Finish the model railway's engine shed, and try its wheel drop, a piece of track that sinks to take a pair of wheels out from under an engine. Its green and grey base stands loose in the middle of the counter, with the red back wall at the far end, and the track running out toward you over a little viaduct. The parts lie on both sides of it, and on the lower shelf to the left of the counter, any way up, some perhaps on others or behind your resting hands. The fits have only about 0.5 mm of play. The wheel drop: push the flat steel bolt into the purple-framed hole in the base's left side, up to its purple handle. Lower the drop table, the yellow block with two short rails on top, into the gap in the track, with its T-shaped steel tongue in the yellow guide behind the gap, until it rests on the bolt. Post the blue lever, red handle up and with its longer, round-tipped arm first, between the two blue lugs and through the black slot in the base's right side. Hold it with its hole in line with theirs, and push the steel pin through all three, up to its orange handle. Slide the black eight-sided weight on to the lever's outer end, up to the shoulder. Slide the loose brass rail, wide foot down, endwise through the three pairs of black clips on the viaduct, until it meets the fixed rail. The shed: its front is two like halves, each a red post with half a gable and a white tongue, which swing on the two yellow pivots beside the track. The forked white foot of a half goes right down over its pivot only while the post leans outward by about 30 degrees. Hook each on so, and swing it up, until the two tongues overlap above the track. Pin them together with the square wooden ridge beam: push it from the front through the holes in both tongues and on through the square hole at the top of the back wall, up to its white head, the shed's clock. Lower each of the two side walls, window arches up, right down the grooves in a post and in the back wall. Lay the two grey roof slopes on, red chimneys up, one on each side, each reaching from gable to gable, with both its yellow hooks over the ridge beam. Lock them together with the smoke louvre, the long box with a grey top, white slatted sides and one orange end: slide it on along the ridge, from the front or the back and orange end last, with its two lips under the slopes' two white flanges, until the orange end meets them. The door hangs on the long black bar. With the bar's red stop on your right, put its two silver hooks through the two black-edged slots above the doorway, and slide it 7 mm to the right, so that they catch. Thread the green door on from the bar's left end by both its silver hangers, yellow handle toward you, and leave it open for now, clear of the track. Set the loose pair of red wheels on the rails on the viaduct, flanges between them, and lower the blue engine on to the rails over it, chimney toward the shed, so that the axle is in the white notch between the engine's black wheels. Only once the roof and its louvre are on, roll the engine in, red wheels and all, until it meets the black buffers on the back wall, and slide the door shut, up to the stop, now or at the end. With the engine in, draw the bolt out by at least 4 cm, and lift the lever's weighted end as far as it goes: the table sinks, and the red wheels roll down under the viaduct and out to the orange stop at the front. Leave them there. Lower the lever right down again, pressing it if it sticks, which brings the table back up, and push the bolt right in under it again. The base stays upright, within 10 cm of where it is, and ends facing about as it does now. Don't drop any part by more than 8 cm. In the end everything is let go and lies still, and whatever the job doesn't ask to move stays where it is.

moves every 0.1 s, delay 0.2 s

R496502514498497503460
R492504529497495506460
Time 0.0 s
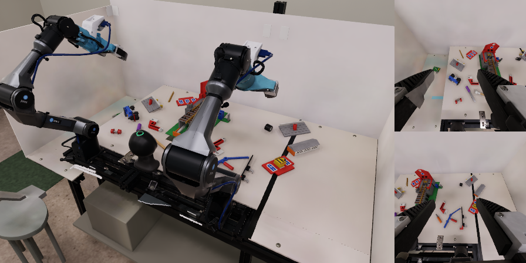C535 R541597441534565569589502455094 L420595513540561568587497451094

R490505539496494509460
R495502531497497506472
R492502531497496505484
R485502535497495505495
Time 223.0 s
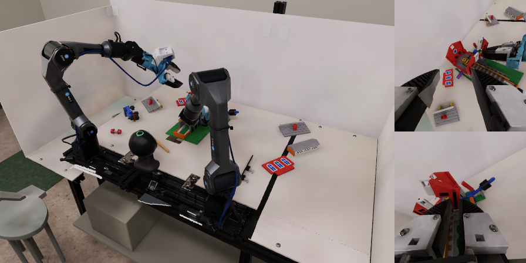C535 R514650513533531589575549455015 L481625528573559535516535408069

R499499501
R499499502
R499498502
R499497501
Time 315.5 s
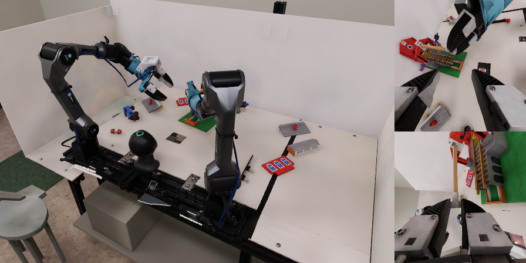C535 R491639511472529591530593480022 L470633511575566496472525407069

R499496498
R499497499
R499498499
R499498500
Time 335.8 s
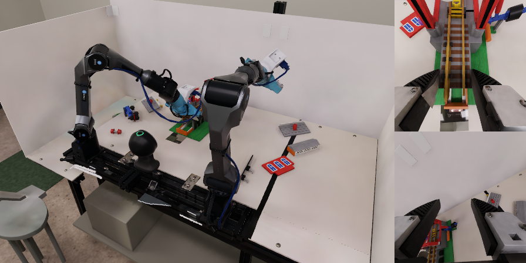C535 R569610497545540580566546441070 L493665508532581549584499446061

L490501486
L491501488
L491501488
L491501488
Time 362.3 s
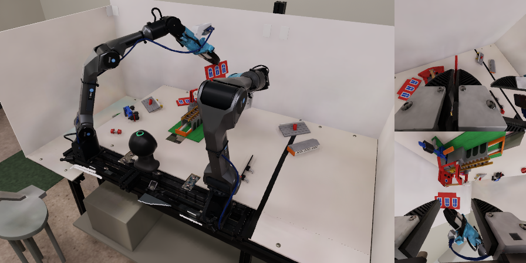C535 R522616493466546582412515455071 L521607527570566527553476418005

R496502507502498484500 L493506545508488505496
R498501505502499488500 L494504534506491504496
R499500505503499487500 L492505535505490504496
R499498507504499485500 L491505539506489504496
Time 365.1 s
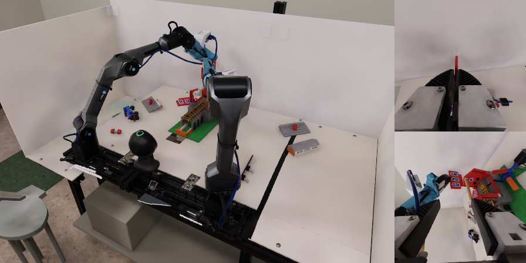C535 R511618515494530595522594472070 L515622564545565561580500440005

R489510513510485478500
R491512511510484478500
R492513509510484479500
R494513506510484481500
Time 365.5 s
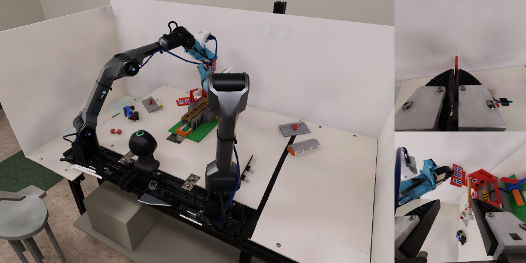C535 R509622519486525596544588484070 L515622564545565561580500440005

R496511504509485483500
R496509503508487486500
R495504502507491491500
R496501500506492493500
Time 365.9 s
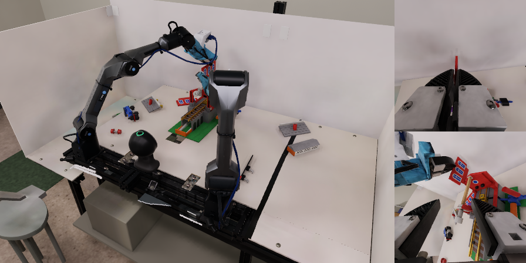C535 R509629521475521594564577500070 L515622564545565561580500440005

R498501499506492493500
R500503499507491492500
R500504499507491492500
R499504498507491492500
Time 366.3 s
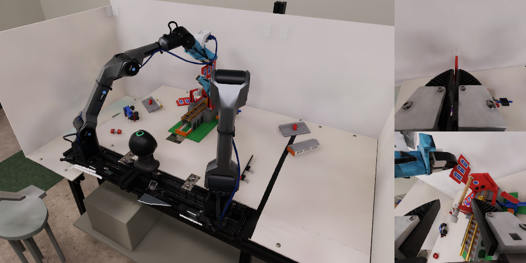C535 R510630521470519593570571508070 L515622564545565561580500440005

R497501499505494495500
R495498499504495497500
R495497500503497498500
R495497500503497499500
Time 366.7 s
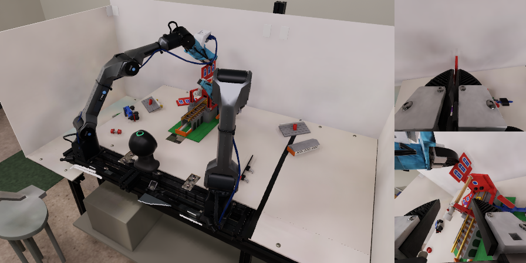C535 R511632521465518592573566515070 L515622564545565561580500440005

R496497501503498499500
R496497501503498499500
R497497501
R498498500
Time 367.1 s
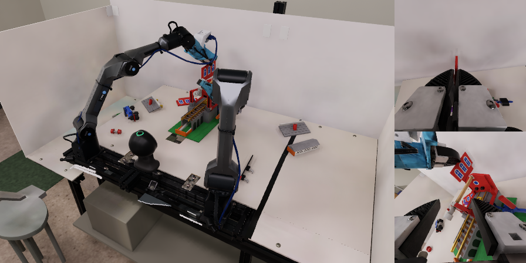C535 R510632521464517592574566517070 L515622564545565561580500440005

R498498500
hold
hold
hold
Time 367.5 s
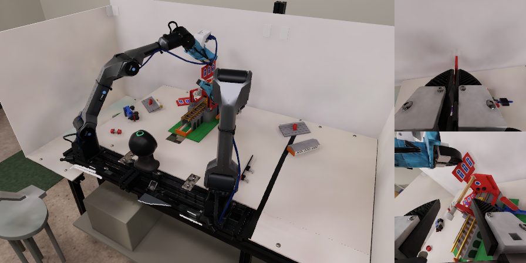C535 R510632521463516592574565519070 L515622564545565561580500440005

R508494494 L499489497501500500496
R516487487 L498478495503500501496
R520488491501500494500 L488474486506499501496
R519490498502500489500 L480472478509498499496
R516494504503500487500 L478474476509498498496
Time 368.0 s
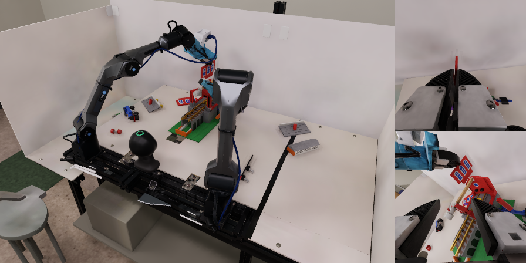C535 R512631520463516592574565518070 L514621563544566561581501441005

R516495508504501485500 L482480473505498494496
R516497510504501484500 L485488469500498492496
R516500512503502483500 L485496465497497491496
R513502509501501488500 L492496475498498493496
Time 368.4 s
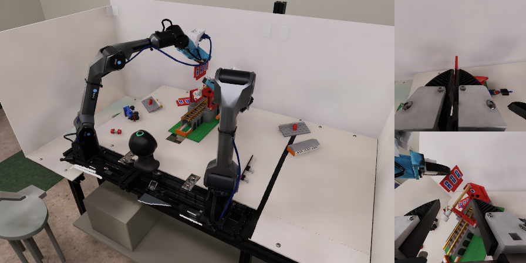C535 R517628520464517592581555521070 L506617556540564566582507443005

R516502510502502485500 L498504484499499494496
R520502513503502482500 L502513491500500494496
R524501516504502477500 L503509495501501495496
R526501517504502476500 L504499497502501496496
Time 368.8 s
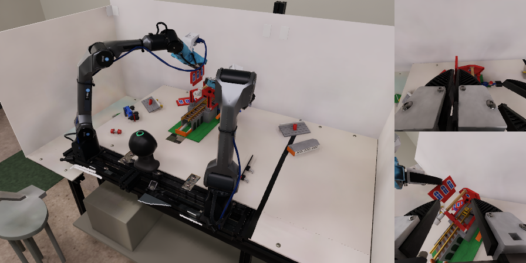C535 R521627524468518593589539523070 L501621546540565564585500447005

R527501516504502475500 L505489499503502496496
R528501516503502475500 L506486499503502496496
R520501511502502483500 L505487499503502496496
R519500509501502485500 L504488499502501497496
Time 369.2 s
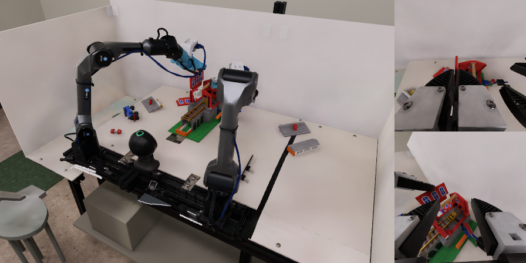C535 R527627528472520594596517525070 L500625545540565564585499448005

R518500509501502486500 L504490499502501497496
R519500509501502485500 L503493500
R515500506501502489500 L502495500
R514501505501502491500 L501497500
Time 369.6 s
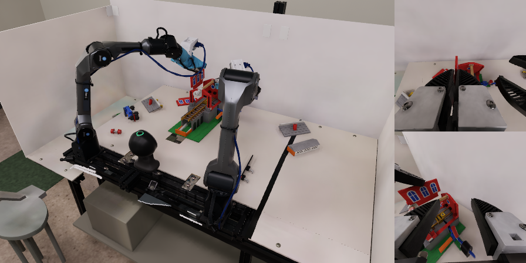C535 R533627532476522595597498525070 L501623545542564565585498447005

R513501505500502492500
R514500505500502492500
R514499505500502492500
R513499504500502491500
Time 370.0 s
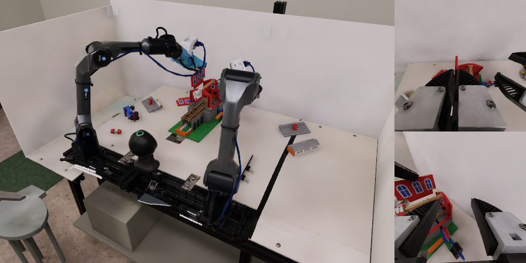C535 R536627534479523595596485524070 L502622545543563565584497446005

R513500504500502492500
R510501503500502494500
R508501502500502497500
R506500501
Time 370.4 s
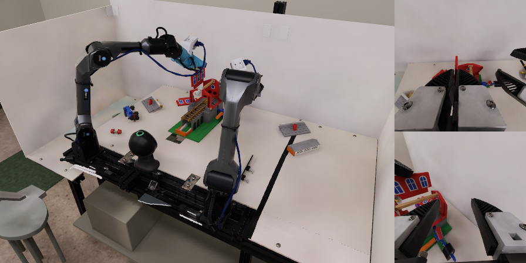C535 R539627535481524595595478524070 L502622545543563565584497446005

R506500501
R506499501
R506499501
R505499501
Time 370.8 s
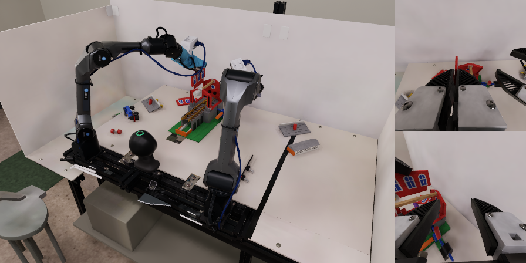C535 R539627535482524595594475524070 L502622545543562565584497446005

R504499500
R502500500
hold
hold
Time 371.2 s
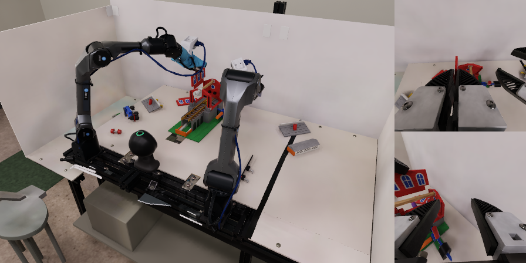C535 R541627536483525595594475523070 L502622545544562565584497446005

hold
L500505500
L500508500
L500510500501500501496
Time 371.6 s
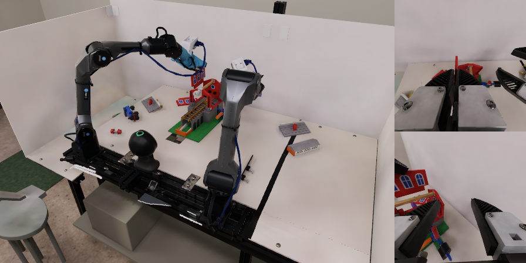C535 R541627536483524596594475523070 L502622545544562565584497446005

L499513499
L499512499
L499511499
L499510499
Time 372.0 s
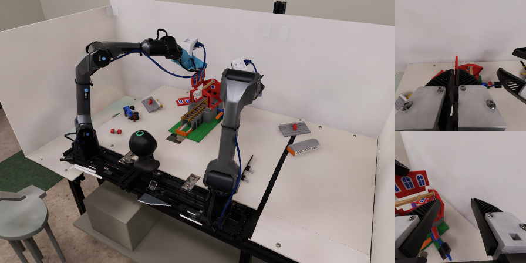C535 R541627536483524596594475523070 L502623545544561566584497447005

L499510499
L500509499
L500508499
L500508499
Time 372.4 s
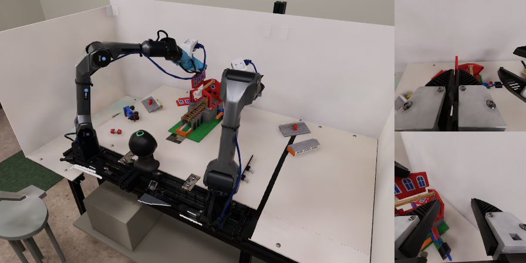C535 R541627536483524596594475523070 L502624545544561566584497447005

L501508498
L501508498
L501508498
L501508499
L501508499
L501508499
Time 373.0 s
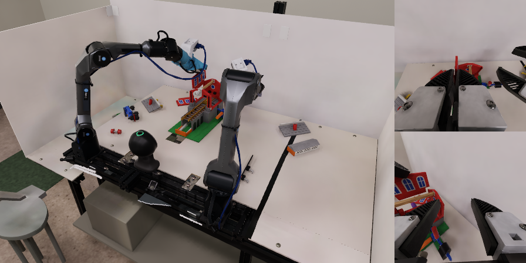C535 R541627536483524596594475523070 L503624544544561566584497446005

L500509499
L499509501
L498510502
L497511501
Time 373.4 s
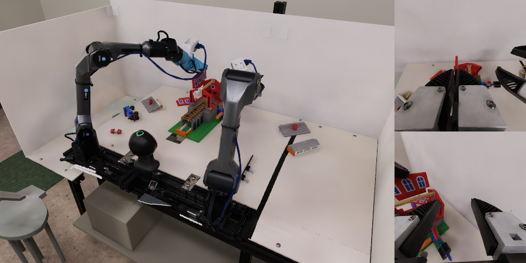C535 R541627536483524596594475523070 L503624544544560566584497446005

L497511501
L496510501
L495509501
L495509501
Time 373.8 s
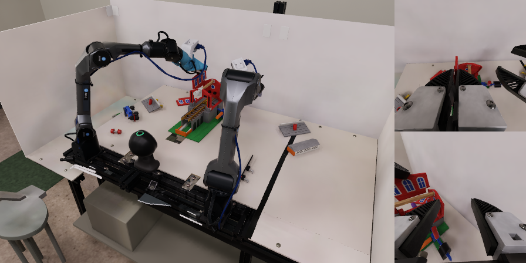C535 R541627536483524596594475523070 L503624544545560566584497446005

L495509501498498502496
L495509501498498502496
L495509501
L495509501
L496509502
L496508501
L496508501
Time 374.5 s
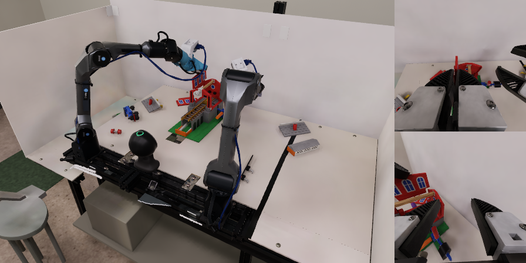C535 R541627536483524596594475523070 L503624544545560566584497446005

L497507501
L497507500
L498506500
L499505500
L501502499
